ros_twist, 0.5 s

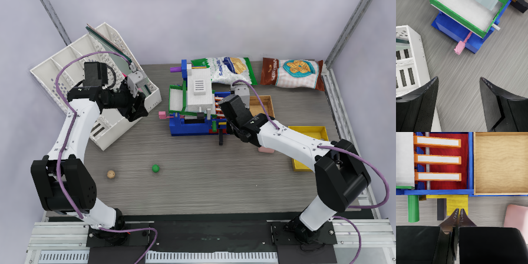R 360 -95 130, 73 1 -69, 0 -100 -1, 0. L 381 225 213, 44 -63 -64, -82 -58 1, 55. Camera -140 21 964, 49 2 -87, -1 -100 -2

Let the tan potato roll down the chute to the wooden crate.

right_twist: {linear: {x: 0.001, y: 0.004, z: 0.003}, angular: {x: 0.04, y: -0.01, z: -0.03}}
right_gripper: {position: 0.000}
left_twist: {linear: {x: -0.125, y: 0.102, z: -0.080}, angular: {x: 0.05, y: 0.67, z: 1.10}}
left_gripper: {position: 0.065}
